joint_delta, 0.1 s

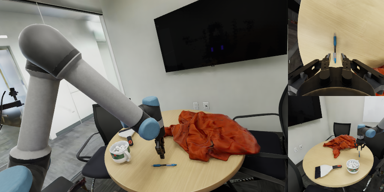R joints -213 -62 118 -147 -90 -142, 506 -167 80, -1 0 -100, 94 34 -1, 32. Camera -19 -514 561, 79 56 -25, 52 -82 -23

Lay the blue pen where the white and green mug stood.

R504527517457501504499
